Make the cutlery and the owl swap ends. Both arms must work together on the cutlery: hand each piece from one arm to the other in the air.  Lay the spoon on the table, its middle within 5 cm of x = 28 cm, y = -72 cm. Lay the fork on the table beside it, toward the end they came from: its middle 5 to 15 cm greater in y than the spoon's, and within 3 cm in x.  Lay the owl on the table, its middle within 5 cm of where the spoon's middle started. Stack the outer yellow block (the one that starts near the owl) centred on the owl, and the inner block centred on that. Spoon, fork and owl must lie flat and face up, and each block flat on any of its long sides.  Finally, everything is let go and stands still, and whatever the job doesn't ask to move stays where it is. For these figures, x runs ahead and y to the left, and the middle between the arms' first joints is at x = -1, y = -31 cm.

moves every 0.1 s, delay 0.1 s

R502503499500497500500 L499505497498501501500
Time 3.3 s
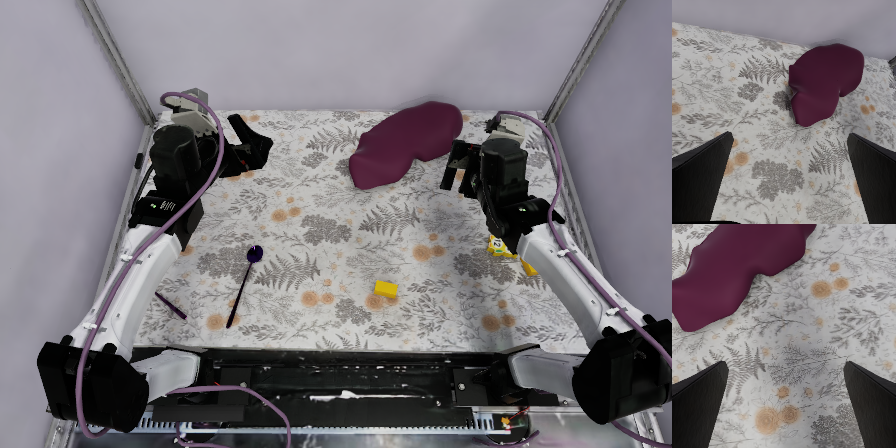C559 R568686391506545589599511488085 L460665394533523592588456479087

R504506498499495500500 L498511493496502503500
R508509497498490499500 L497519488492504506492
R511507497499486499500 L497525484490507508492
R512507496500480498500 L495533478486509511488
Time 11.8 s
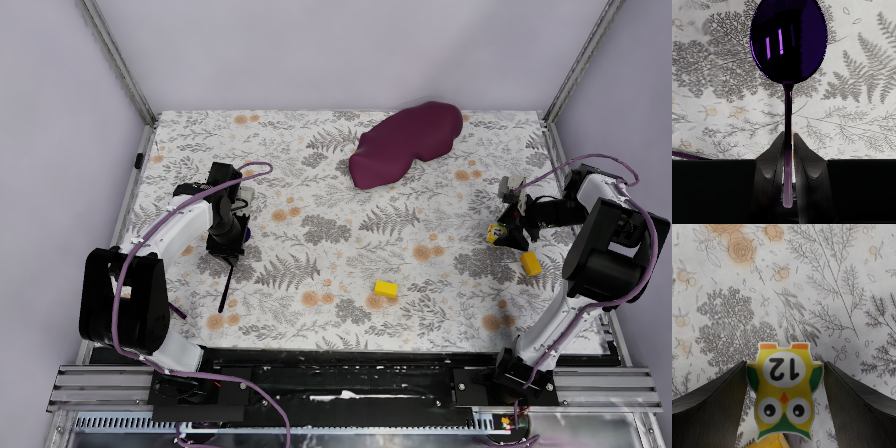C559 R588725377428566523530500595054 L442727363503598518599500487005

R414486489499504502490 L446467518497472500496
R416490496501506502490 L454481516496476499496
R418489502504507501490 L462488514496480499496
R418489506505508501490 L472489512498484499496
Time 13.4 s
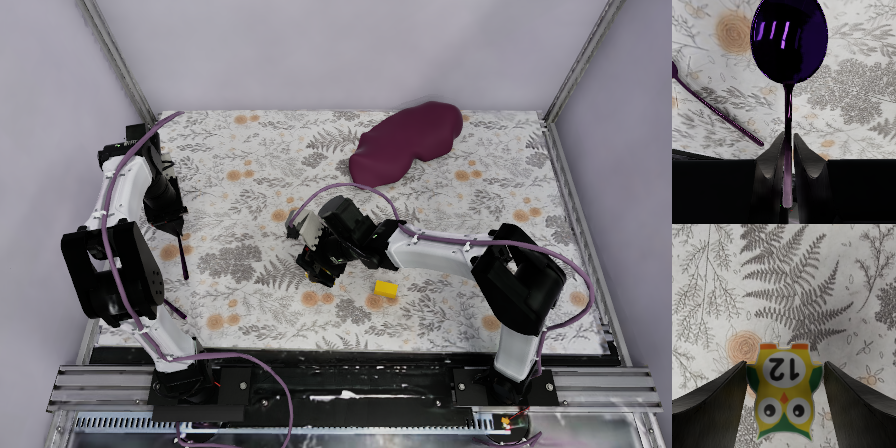C559 R483728356433571519532505595054 L413716374495599514595500531005

R406480502507508507490 L500493504
R415488500506507505490 L500496502
R423494498505507504490
R441505499504506504490
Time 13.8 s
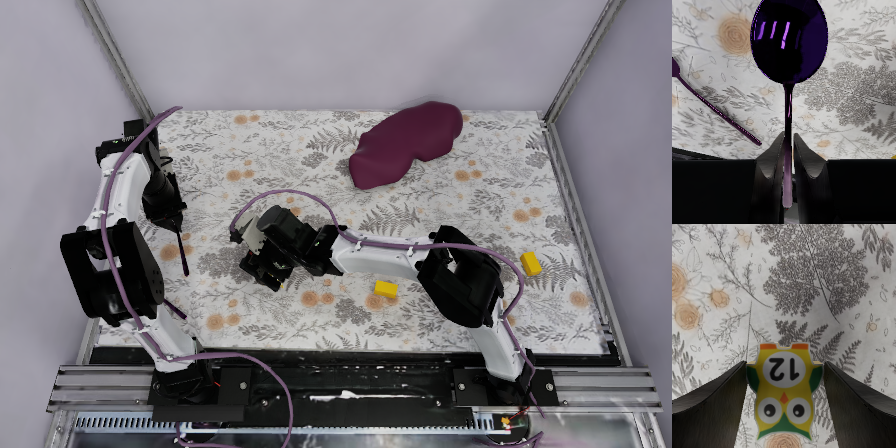C559 R456728355431569523534503594054 L413714375495599515594500533005

R455511500504506503490
R471512502504505504490
R477507505505504505490
R480497505505503507490
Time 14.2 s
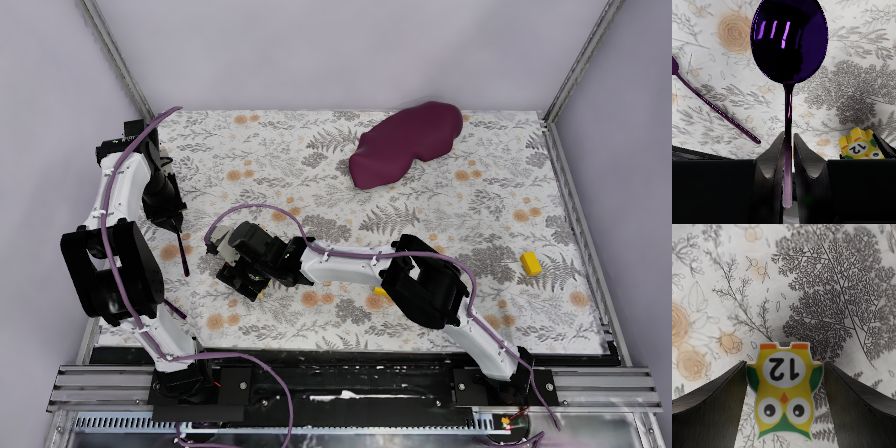C559 R446738353435572524537503593054 L413714375495599515594500533005

R479491505506502509490
R479489504506502509490
R481491504506502508490
R483493503506502507490
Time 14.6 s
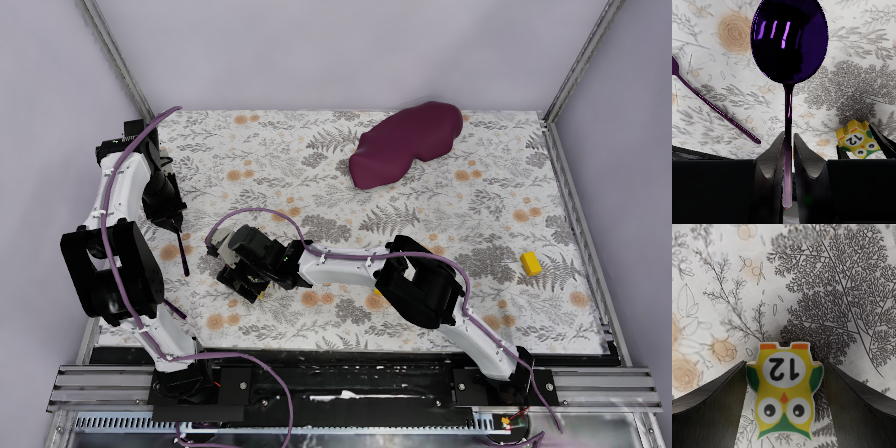C559 R445741354434571525538503592054 L413714375495599515594500533005

R485494502505501506490
R486493501505501506490
R487493500505501505490
R487493500505501505490
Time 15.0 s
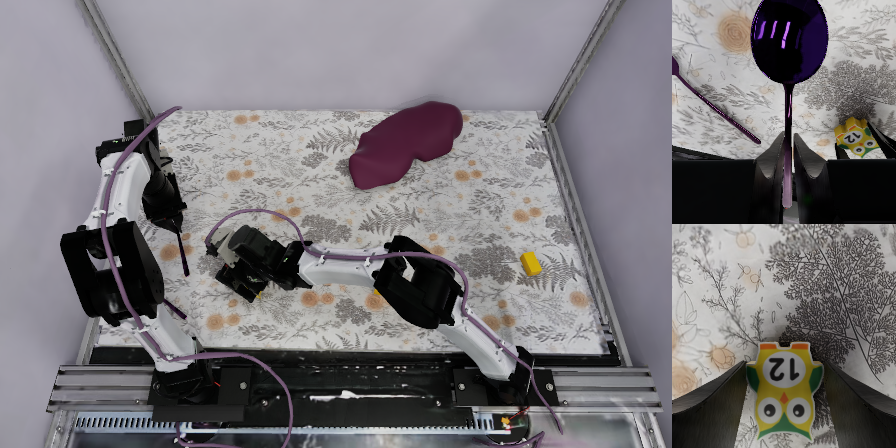C559 R444741354433570526538503592054 L413714375495599515594500533005

R488493500504501504490
R488493500504501504490
R489493500504501504490
R490493500503501504490
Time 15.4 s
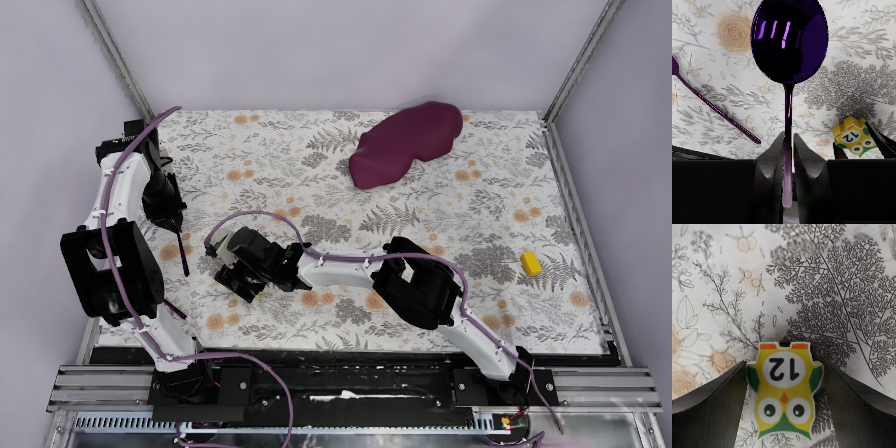C559 R443741354433569527539502592054 L413714375495599515594500533005

R493493501502501503490
R496494503
R498495504
R499495503
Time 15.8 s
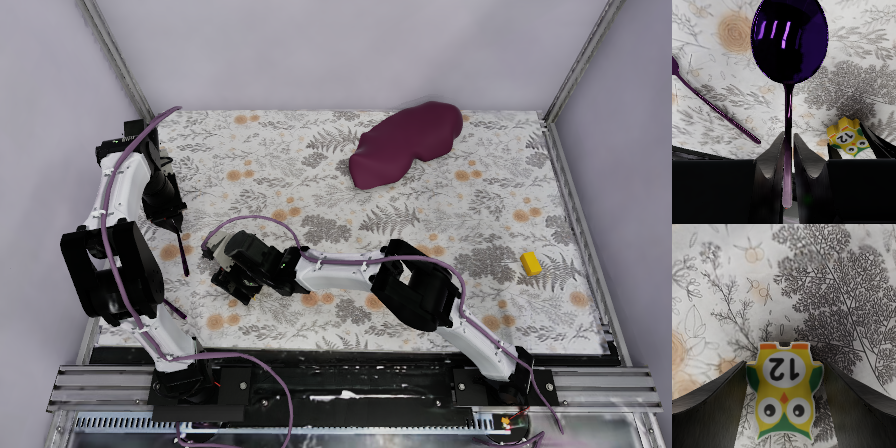C559 R442741354432567529539501592054 L413714375495599515594500533005

R499496502
R499496502
R499496502
R499496502
R499496501
R499496501
R499497500
R499497500
hold
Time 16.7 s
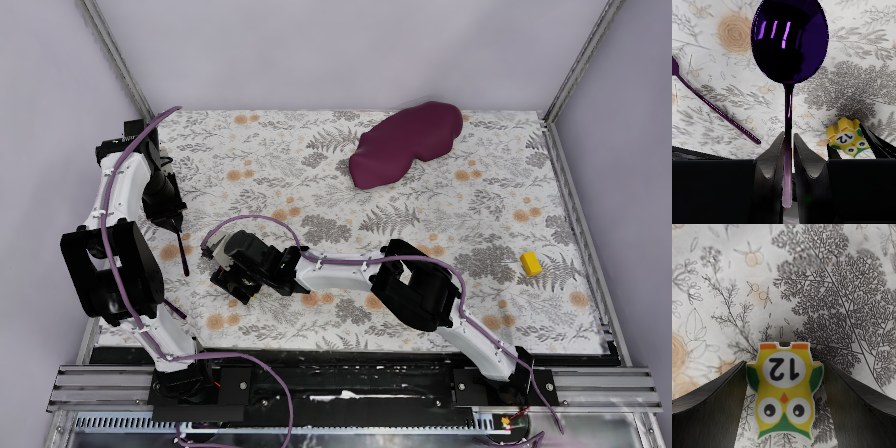C559 R441740354431566529539501592054 L413714375495599515594500533005

hold
hold
hold
R500500499500499500522
R500500499500499500522
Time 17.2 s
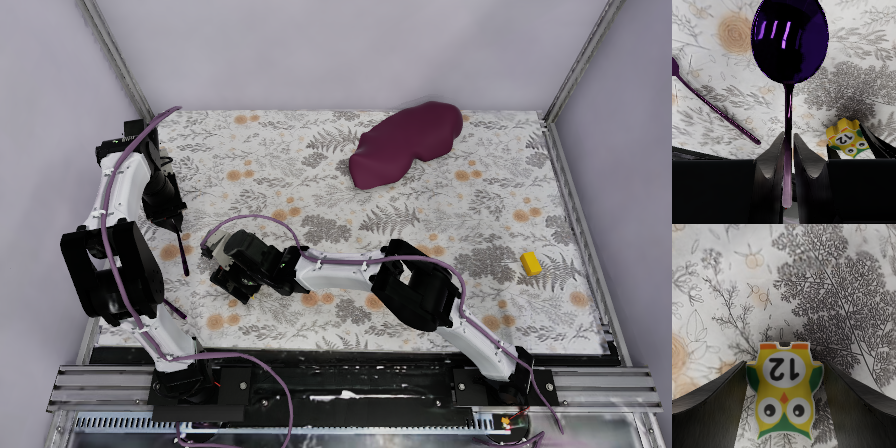C559 R441740354431566529539501592054 L413714375495599515594500533005

R500500499500499500521
hold
hold
hold
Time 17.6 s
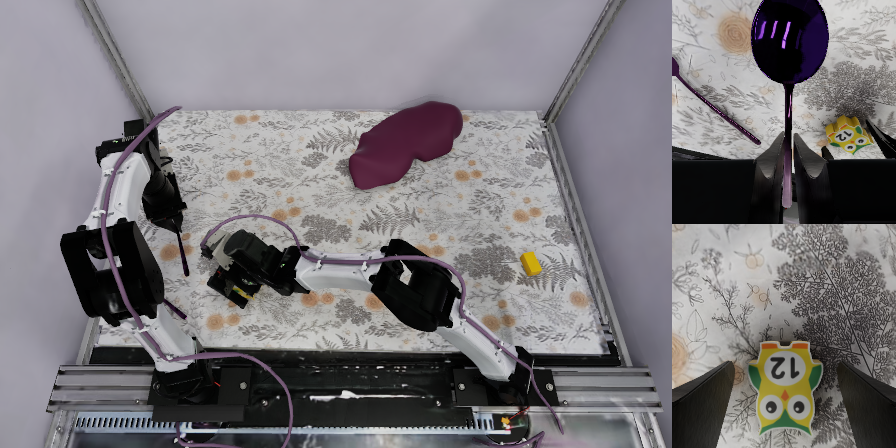C559 R441740354431566529539501592075 L413714375495599515594500533005

hold
R501493499
R502485499
R507472499500501500500
R512459498
R527447500500505501500
R542440502501508502500
R566454504500512501500
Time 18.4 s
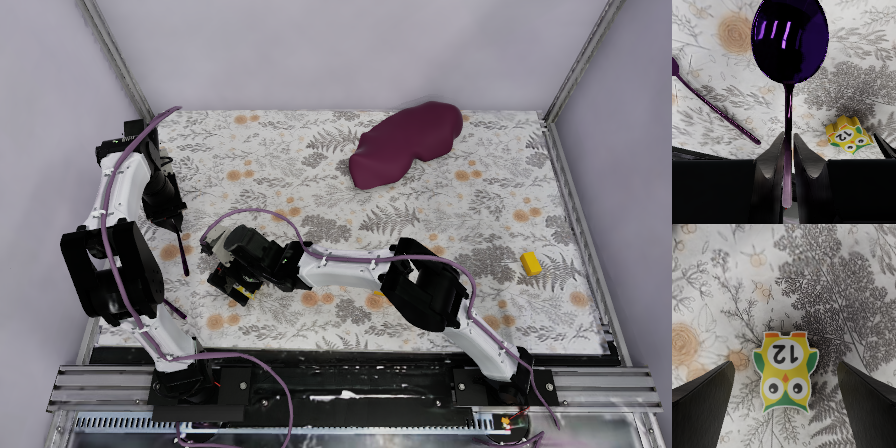C559 R444732353431566529540501592075 L413714375495599515594500533005

R583472509500516499500
R594491514499518498496
R594498516500519499500
R592498516501519501495
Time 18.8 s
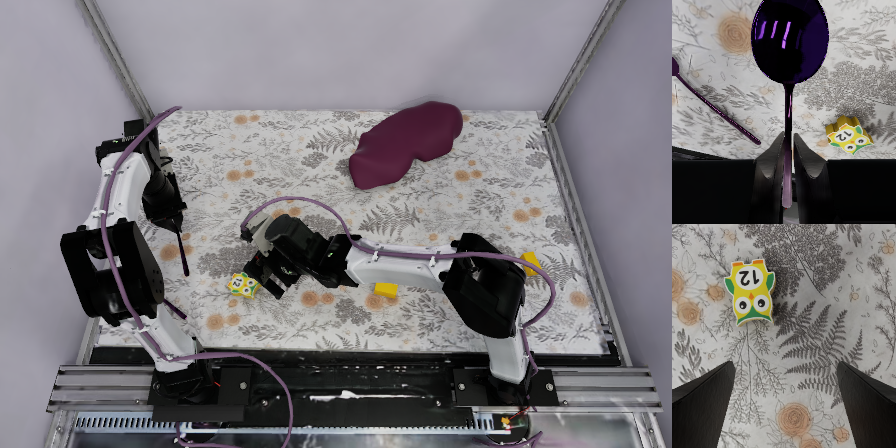C559 R468722353436567537550501587073 L413714375495599515594500533005

R589495515502519502500
R587494514502519503500
R587495514502518502500
R590499513501518501500
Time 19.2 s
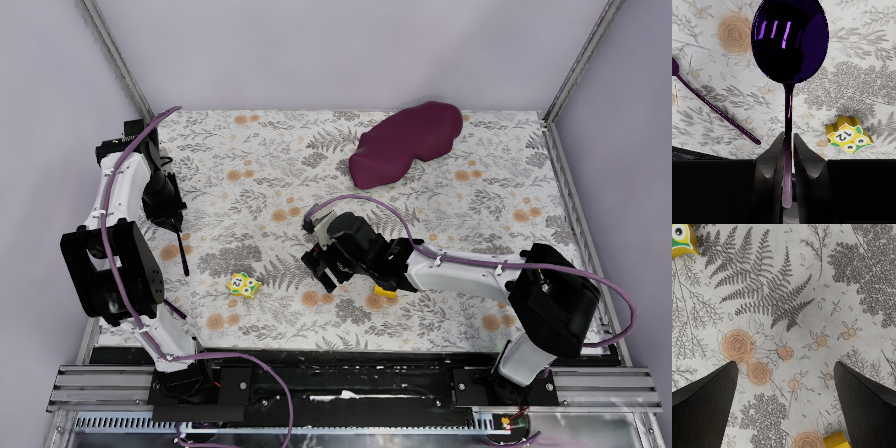C559 R493721356442567546562501578070 L413714375495599515594500533005

R591502511500517500500
R592505508500516499495
R592508504499515498495
R592512500497513497494
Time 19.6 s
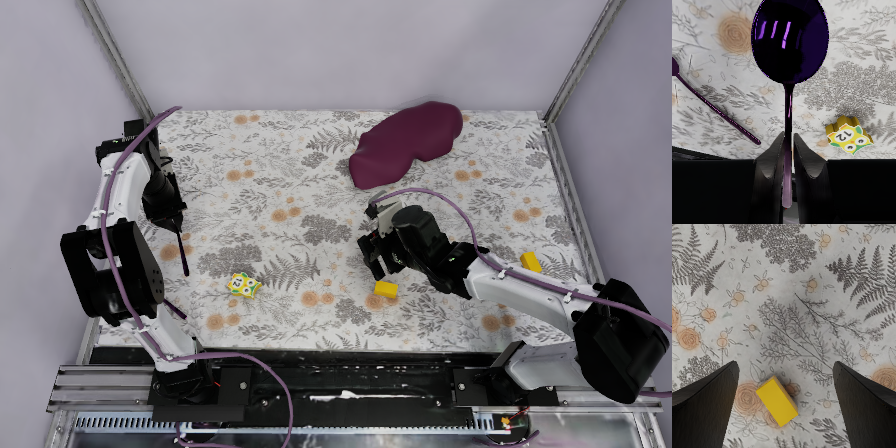C559 R525717362452562561579501561067 L413714375495599515594500533005

R591515497495512496500
R590517495494510496500
R588519492493509496500
R585521491493507497500
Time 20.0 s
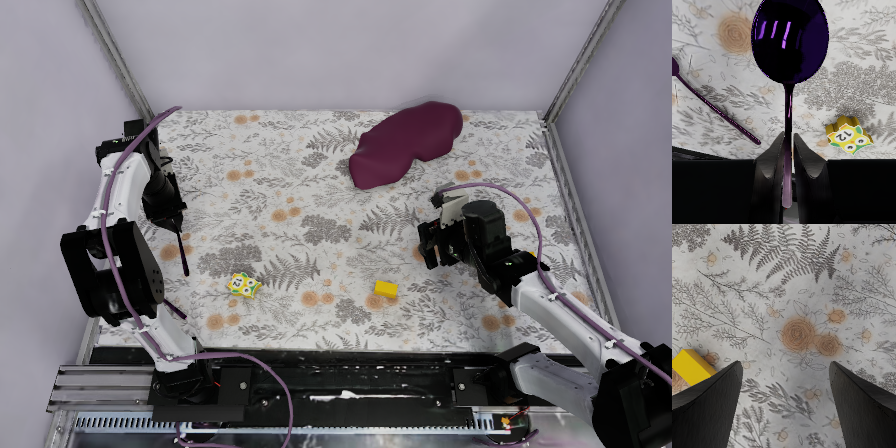C559 R555715366465560572590500543063 L413714375495599515594500533005

R581521490492506498500
R577520490493505499495
R574518491493504500495
R567516494495503501495
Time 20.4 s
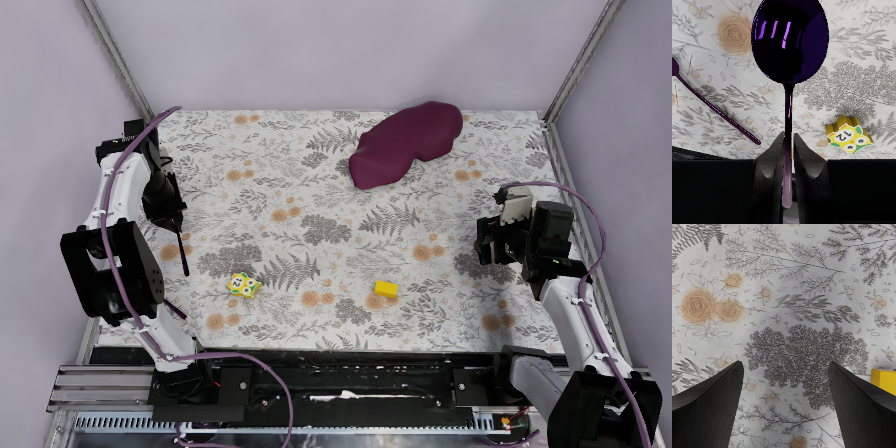C559 R585717367481563575597499526060 L413714375495599515594500533005

R562512499497502502500
R549513501499500502500
R540517502500499502500
R524521502501497502500
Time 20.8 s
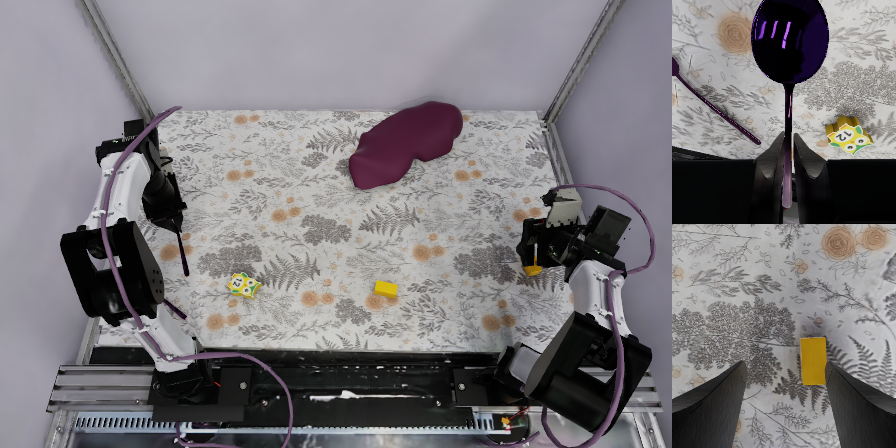C559 R606720366488566574599501515057 L413714375495599515594500533005

R515522504502496501500
R506519504503495500500
R500519502502496501500
R496519499501497502500
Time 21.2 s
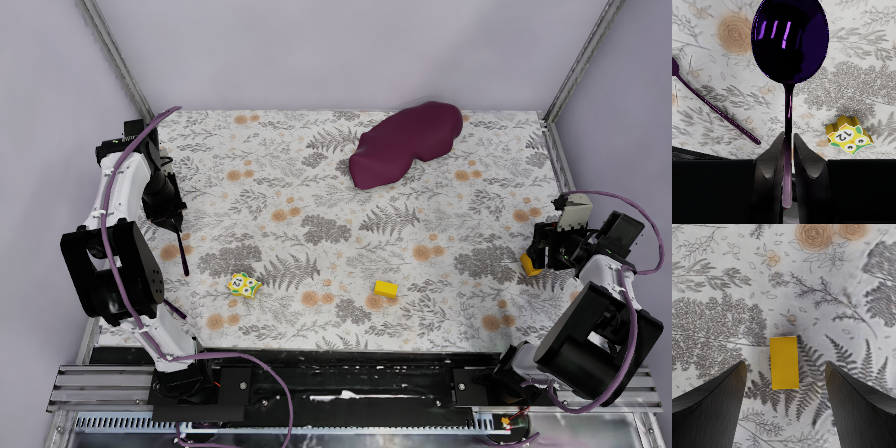C559 R614726367489566574599500515057 L413714375495599515594500533005

R493520496499498503500
R493519495499498503500
R492517494499498503500
R492515494498498504500
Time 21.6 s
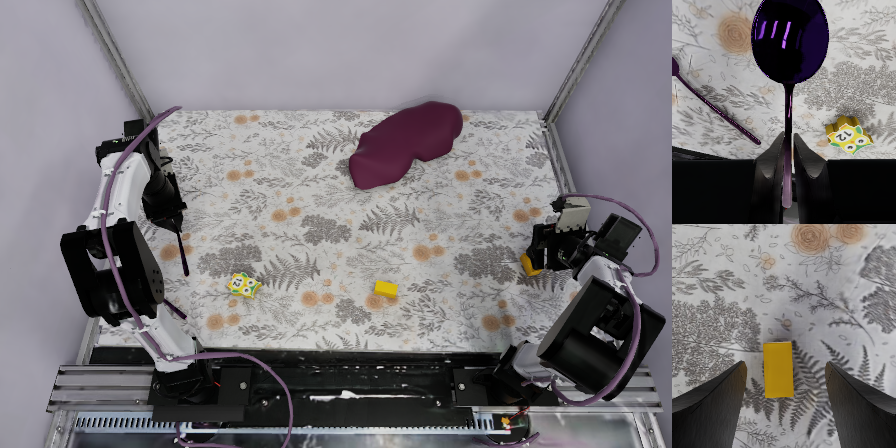C559 R615728368489565575599498516057 L413714375495599515594500533005

R492514493498498504500
R492513493498498504500
R492513493498498504500
R491513493498498504500
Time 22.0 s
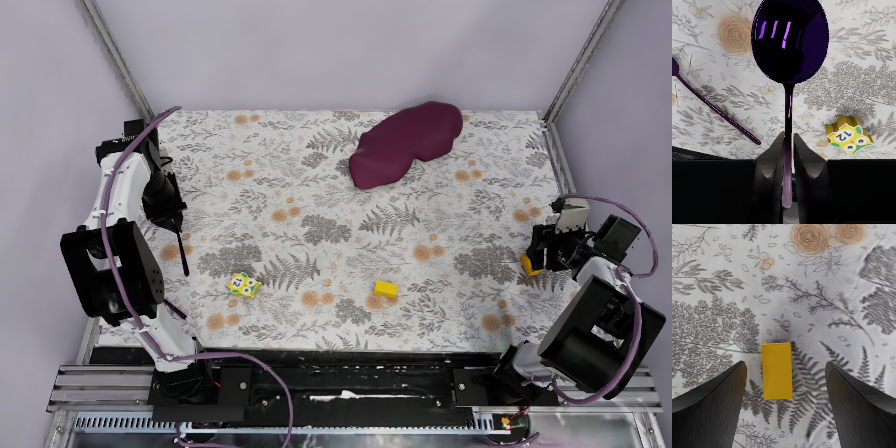C559 R615729368489564576599498516057 L413714375495599515594500533005

R492512493497498504500
R495507495498499503500
R498502498
R499501498
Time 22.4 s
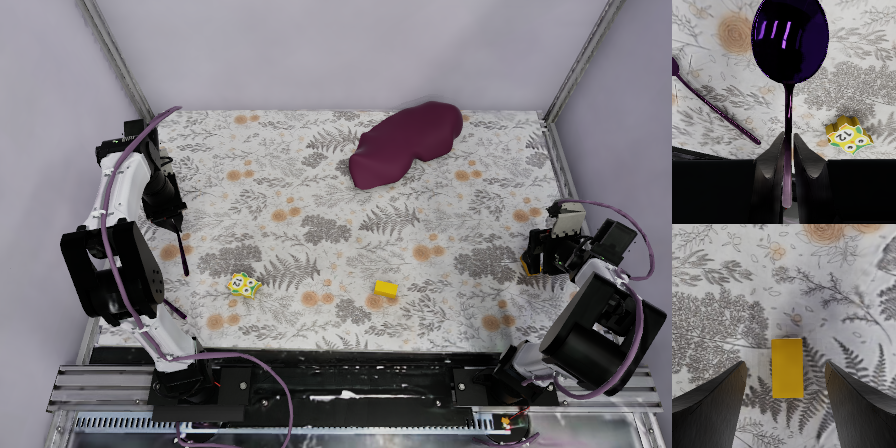C559 R613731367486565574598501518057 L413714375495599515594500533005

R498501499
R499501498
R499501498
R499501498
hold
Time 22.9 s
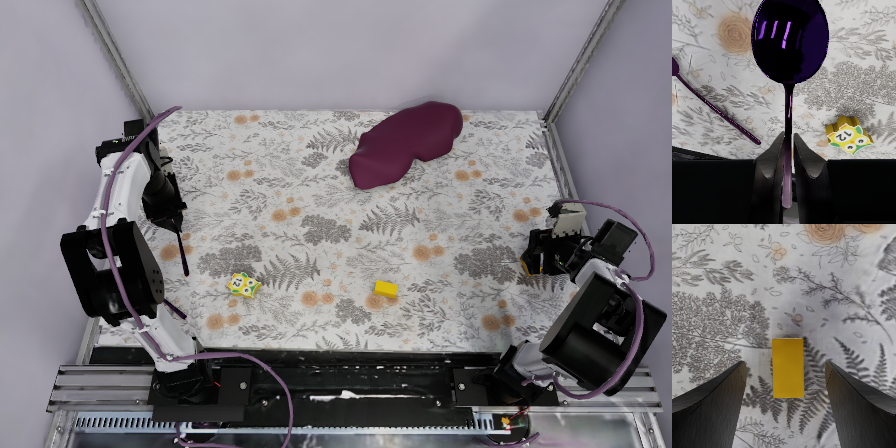C559 R613731367485565575598502518057 L413714375495599515594500533005

hold
hold
hold
hold
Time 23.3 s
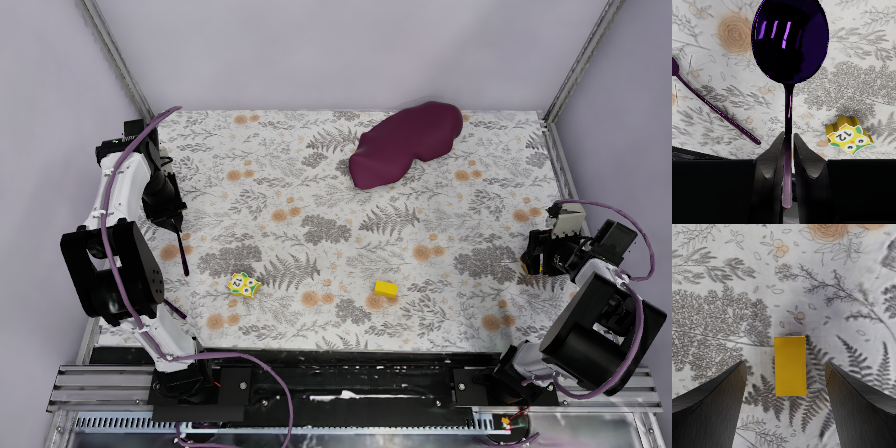C559 R613732366485566574598502518057 L413714375495599515594500533005

R502505499
R503510498
R503516498
R503518501
R504514504503499498500
R505509506504499497500
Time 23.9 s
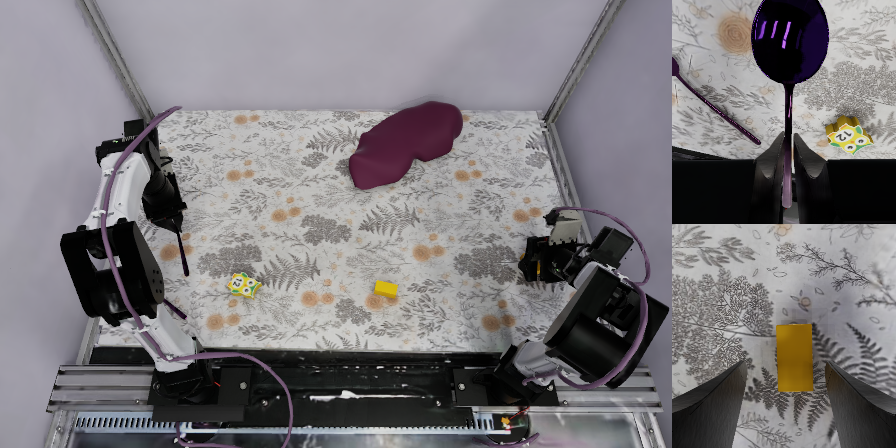C559 R613737364484568572598505517057 L413714375495599515594500533005

R506504507505499497500
R505502508504499497500
R504502507504499498500
R503502506503499498500
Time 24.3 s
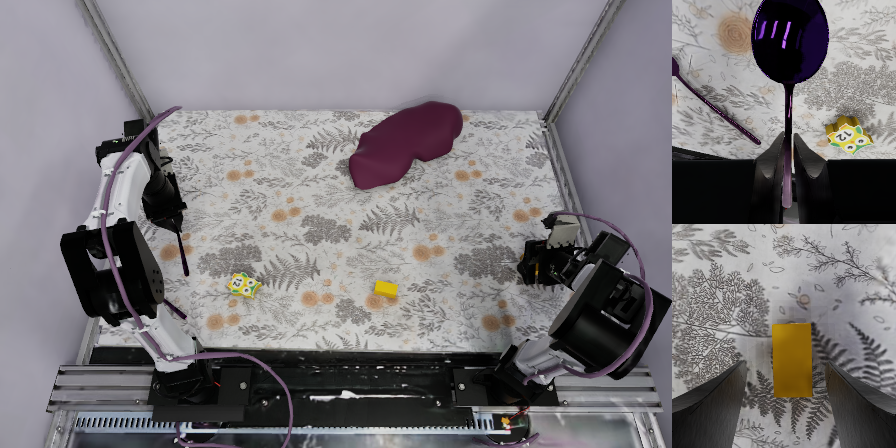C559 R613740364484567573598504517057 L413714375495599515594500533005

R502501505503499498500
R503499505503499498500
R503498505503499498500
R502498505
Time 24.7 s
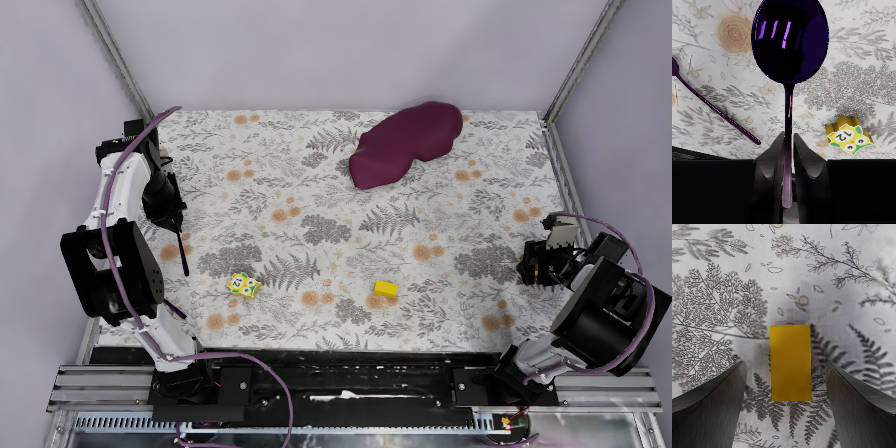C559 R613741365484567573598504518057 L413714375495599515594500533005

R502498504
R501498503
R501499502
hold
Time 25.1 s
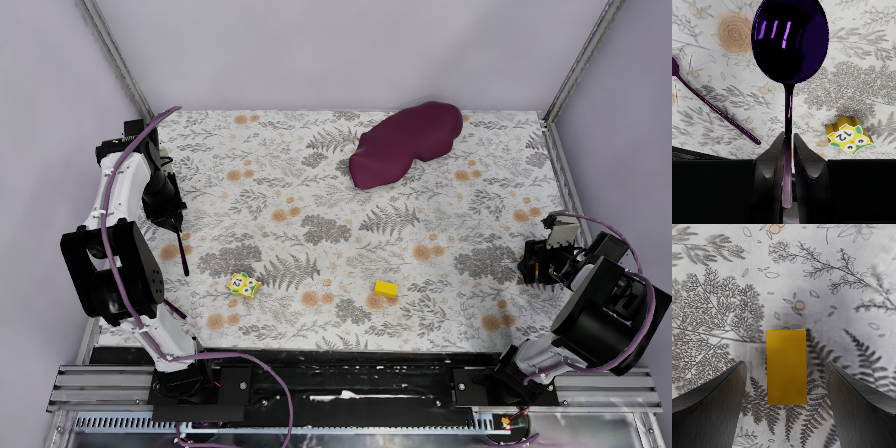C559 R614741365485565574598502518057 L413714375495599515594500533005

hold
hold
hold
R500500500499501500460
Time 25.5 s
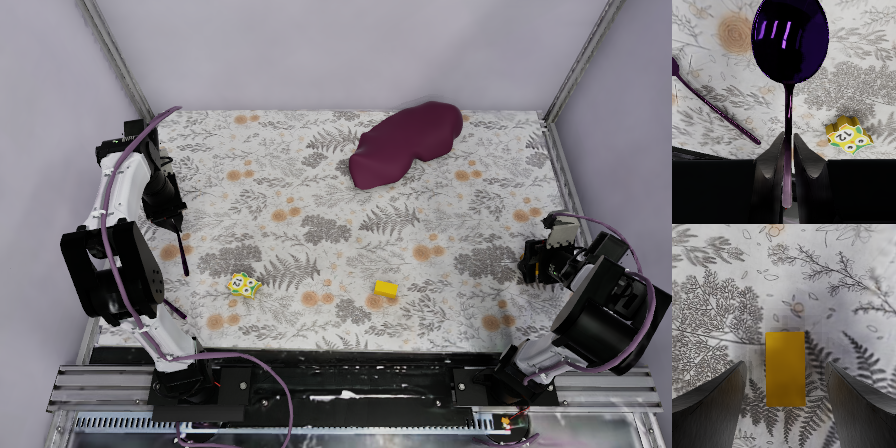C559 R614741366485565574598502518057 L413714375495599515594500533005

R500500500499501500460
R500500500499501500460
R499501499499501501475
R499501499499501501475
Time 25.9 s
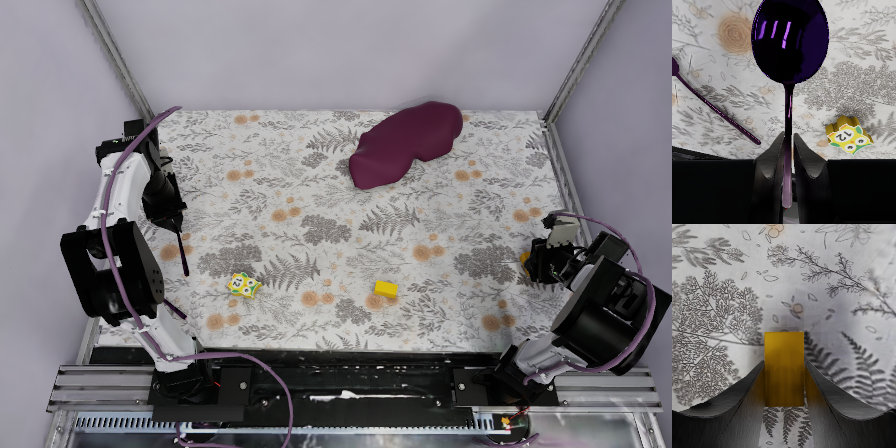C559 R614740366485565575598501519026 L413714375495599515594500533005

R500501499499501500475
R499493499
R500486499
R498472499499500500490
R498458501500499499490
R485447502501496499490
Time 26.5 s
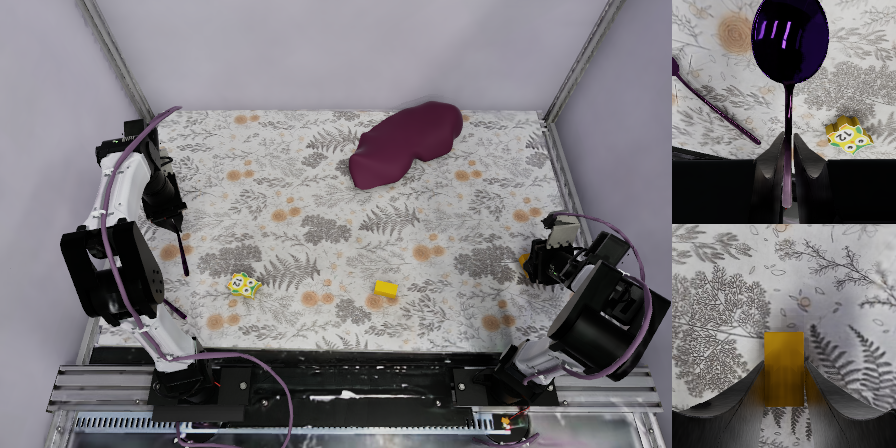C559 R613740364484566573598503518026 L413714375495599515594500533005

R470445501501492499490
R442459495499489500490
R426472491497488501490
R416485488497488502490
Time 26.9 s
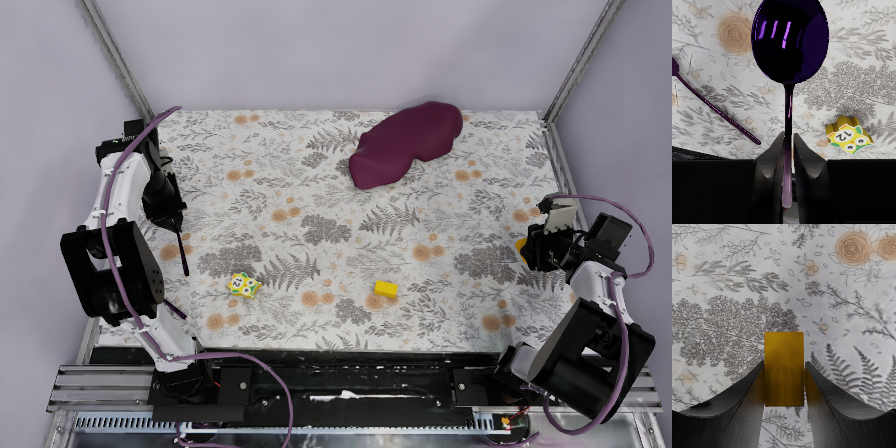C559 R603723366479563574596499528026 L413714375495599515594500533005

R415497485496489502490
R417505484495492502490
R420504488495493501490
R423501493498495500490
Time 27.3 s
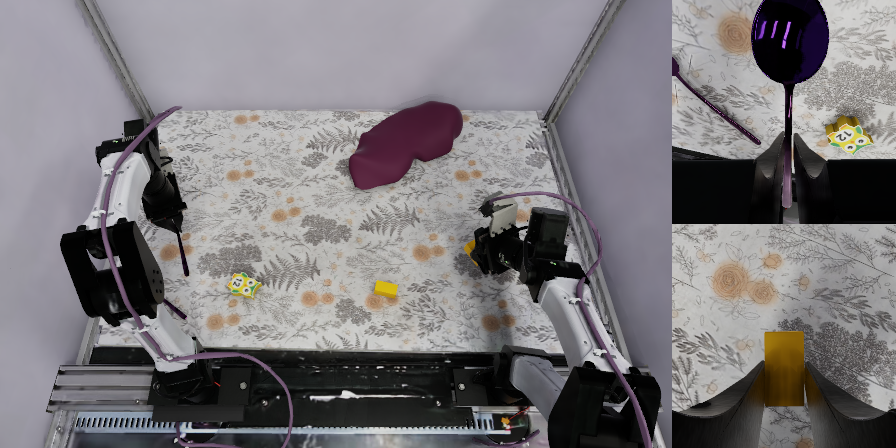C559 R572721362462565566587501549026 L413714375495599515594500533005

R426496499501496500490
R425495504503497500490
R424492507504497501490
R419484513507497502490
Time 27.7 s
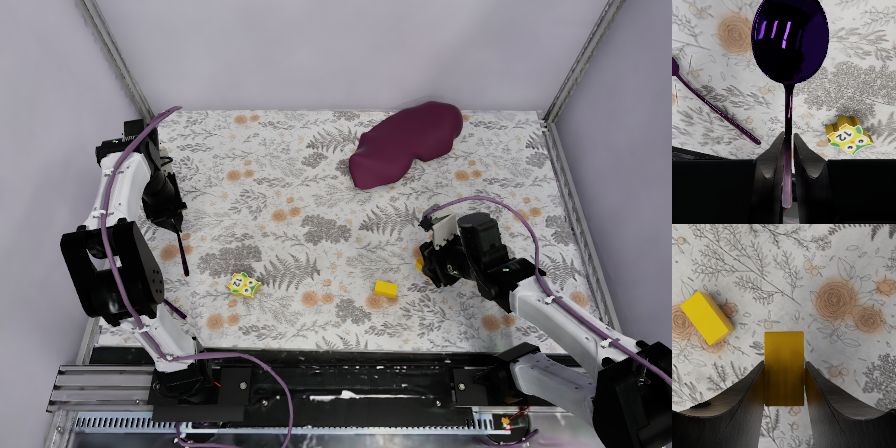C559 R546725355454571553578503563026 L413714375495599515594500533005

R414476517509497505490
R410474518510496506490
R408476515509494507490
R407478512508493507490
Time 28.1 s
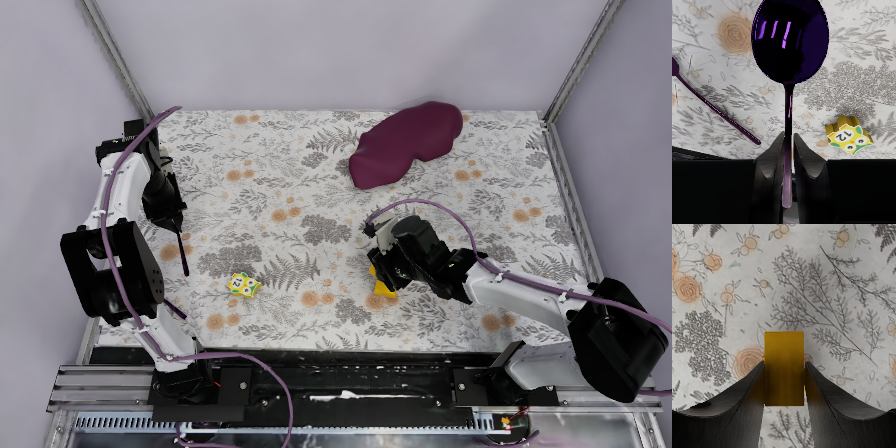C559 R520726353449572547569502572026 L413714375495599515594500533005

R406478510508492507490
R405479508507491506490
R404479506506490506490
R405480505506490506490
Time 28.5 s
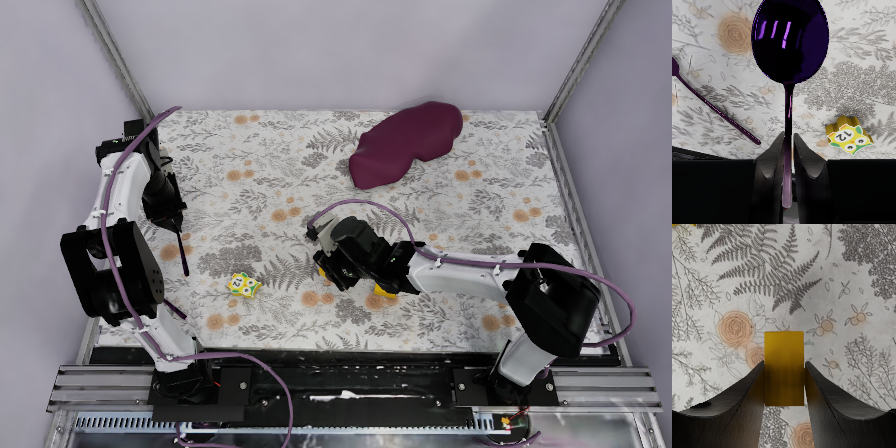C559 R496725353443571541560502580026 L413714375495599515594500533005

R408483502505489505490
R415489499503489503490
R421494497503489502490
R435503496502490501490
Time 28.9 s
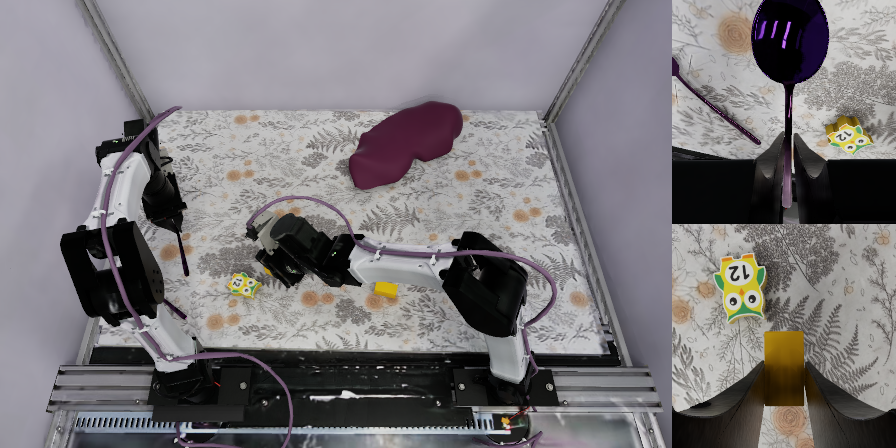C559 R463723354434567535549502587026 L413714375495599515594500533005

R446510495502491500490
R464514496502493500490
R475514498503495500490
R486510499503496501490
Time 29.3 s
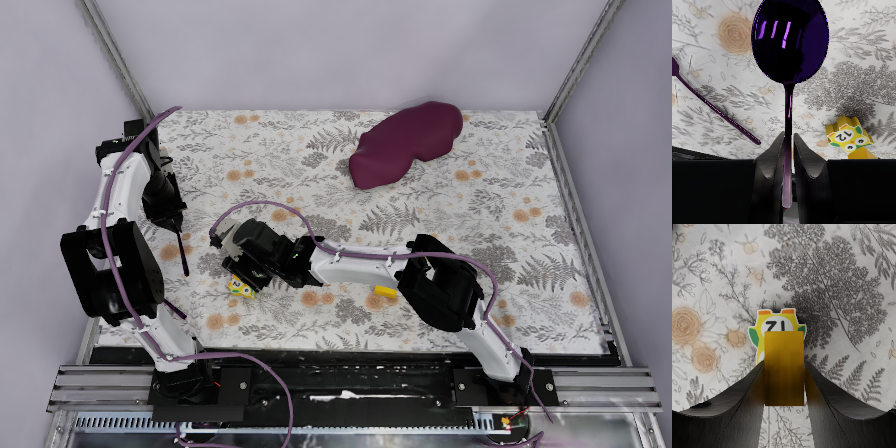C559 R448729353433567530543502590026 L413714375495599515594500533005

R487503501504497503490
R486496502504498505490
R486494503504498506490
R488495502504498505490
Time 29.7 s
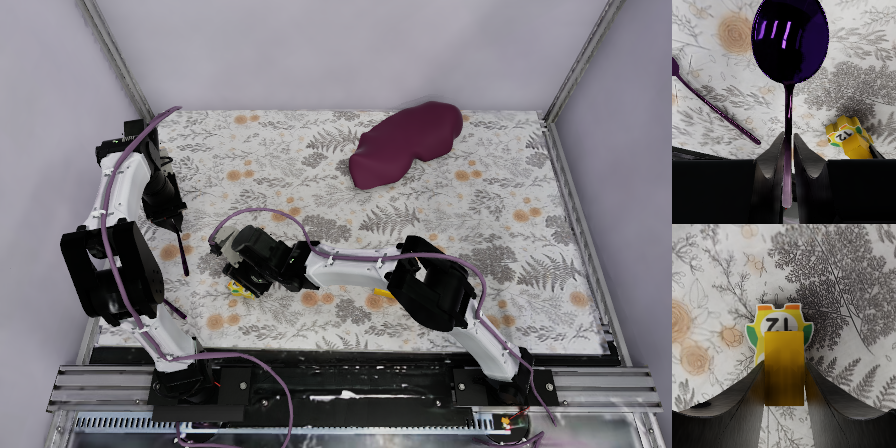C559 R448735352434570528541502591026 L413714375495599515594500533005

R489497501504498504490
R491498501503499503490
R492497501503499503490
R493497500503499503490
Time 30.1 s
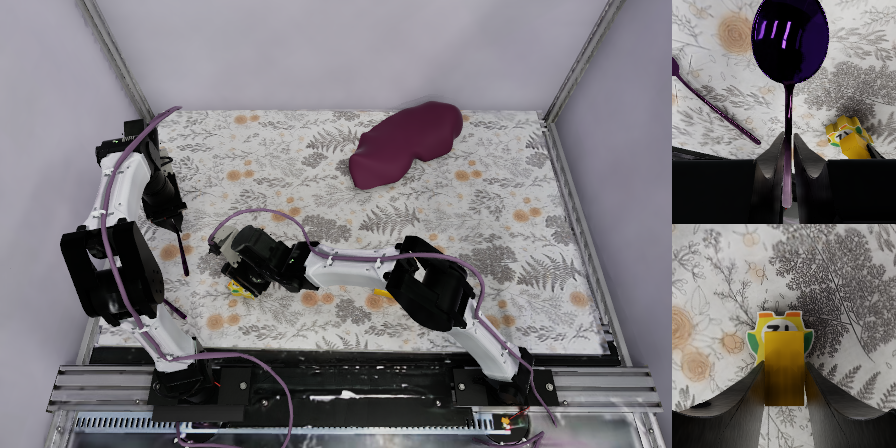C559 R447735353433569528541502591026 L413714375495599515594500533005

R492495500503499503490
R493496500503499503490
R494496500503499502490
R496497501502499502490
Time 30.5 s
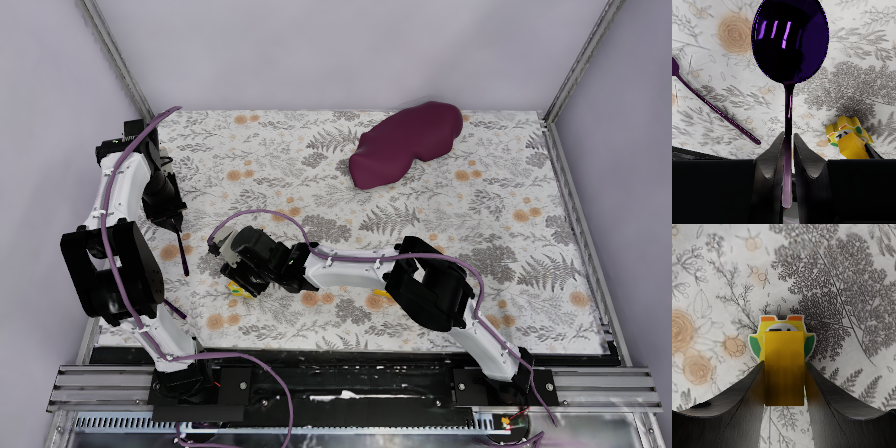C559 R446735352432567529540502592026 L413714375495599515594500533005

R498499501
hold
R501501501
R502502501
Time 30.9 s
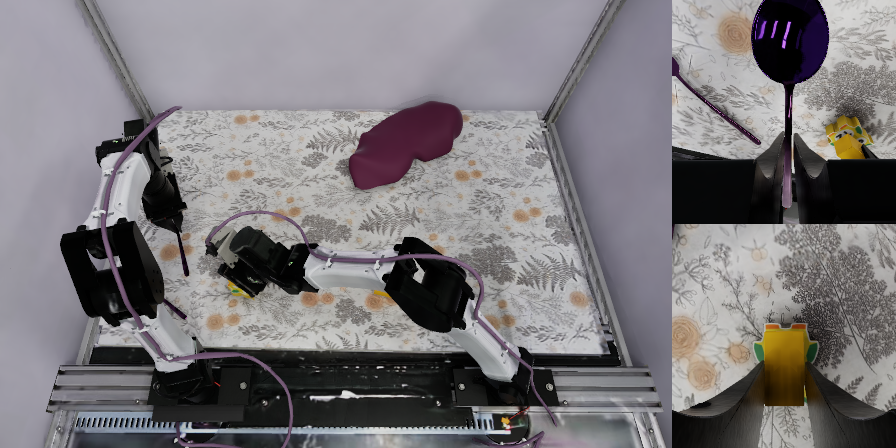C559 R444734352430565529539501592026 L413714375495599515594500533005

R502502501
R501502501
hold
hold
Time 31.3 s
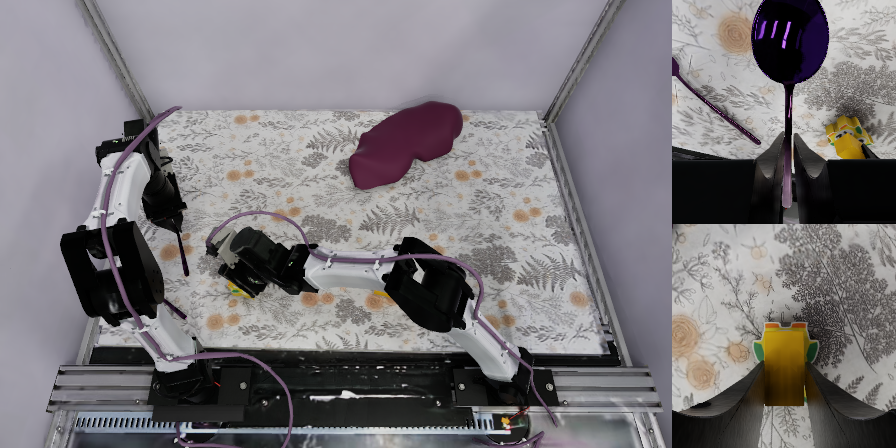C559 R445735352430566529539501592026 L413714375495599515594500533005

hold
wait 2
R500499500500500500522
R500499500500500500522
R500499500500500500521
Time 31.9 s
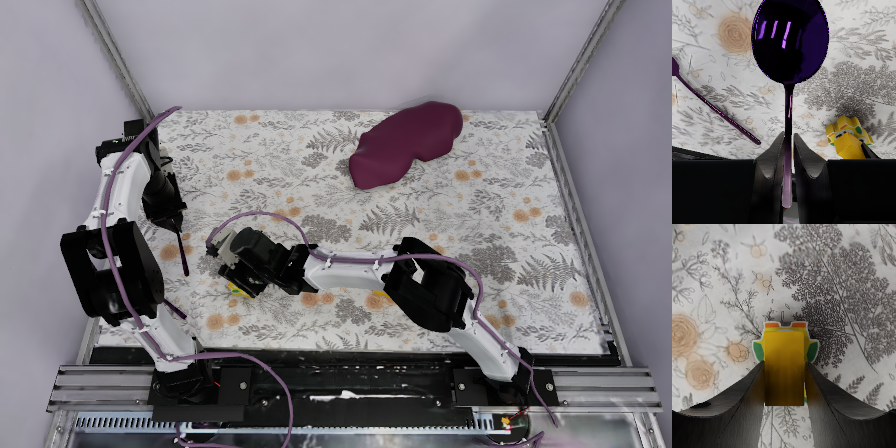C559 R445735352430566529539501592036 L413714375495599515594500533005

hold
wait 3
R501492500
R502485500
R504473499500501500500 L507500500
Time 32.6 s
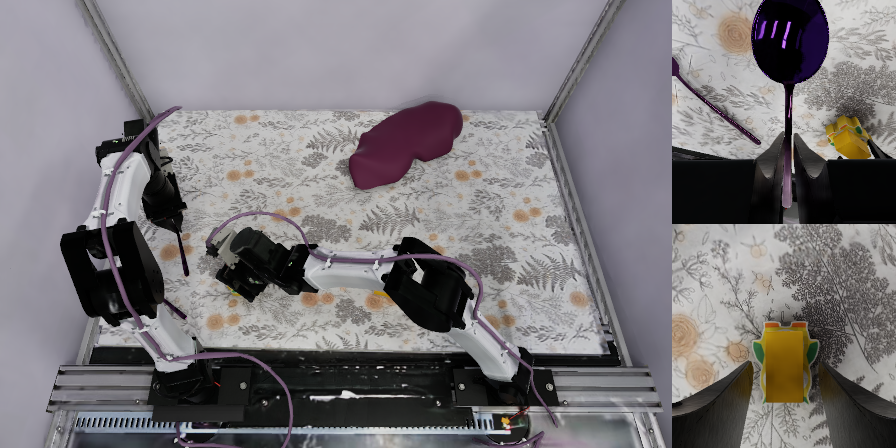C559 R445735352431566529539501592047 L413714375495599515594500533005

R505460498501502500500 L514500500
R512443499501508502500 L527500500
R517426501502515504500 L539500499
R532420503503522505500 L552500498
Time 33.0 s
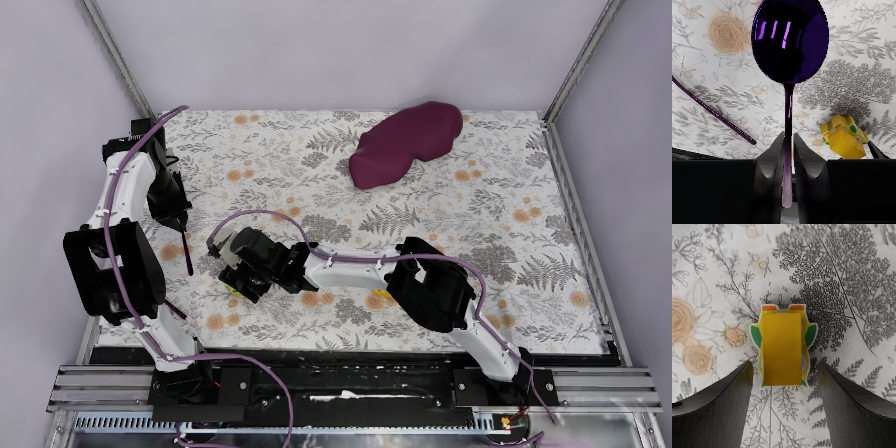C559 R448733352435570529541500591047 L417714376495599515595500531005

R546425502502527505500 L560500496500497500496
R563447500501530503494 L571499495501495500496
R575468501500532500494 L578498494501494500496
R578482502499533499493 L582498494500493500496
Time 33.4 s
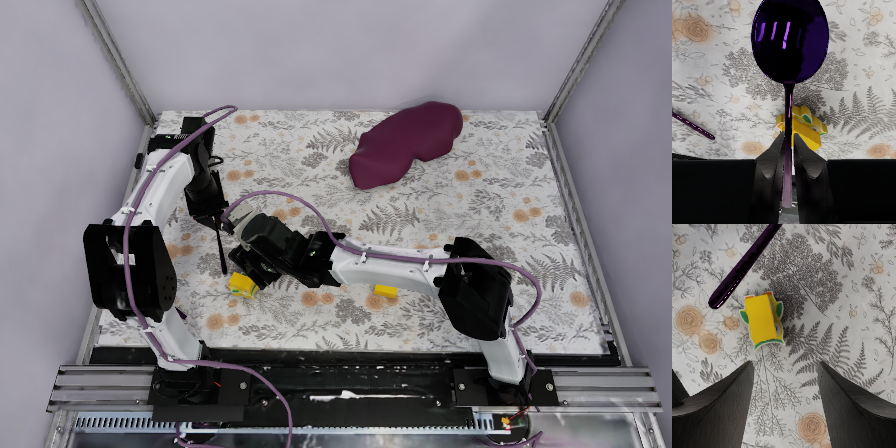C559 R460713352439566545560500580044 L438715377496599516596500527005

R577486503500533500500 L583497495500492500496
R573486505500532501500 L582498500500491501496
R571485506501531501500 L582501501499490501496
R564488506502528502500 L576506499498490502496
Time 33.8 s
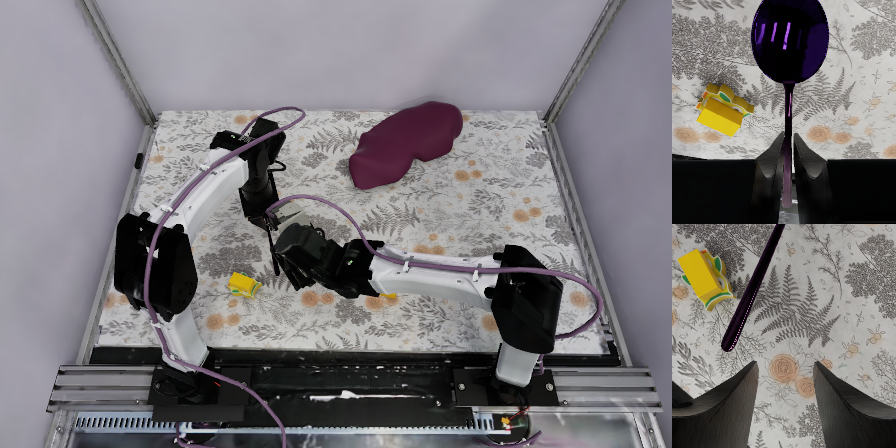C559 R479711351453567557577499564039 L463713375497598517597498525005

R561493506502526501500 L570508498498490502496
R554500507501523500500 L556513498498491502496
R548503508501520500500 L546517498498491503496
R538506507501515500500 L528522498498492503496
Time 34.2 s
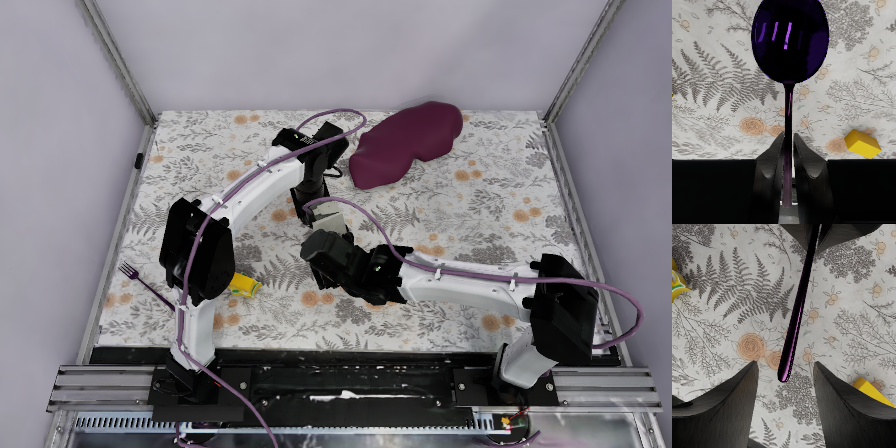C559 R496710351467567567590500544039 L491715376498599517596497527005

R531509505502511500500 L517524499499493503496
R522507505502507501500 L505523500500495503496
R514505505503506502500 L500521501500496503496
R509501507503505503500 L498521500500497503496
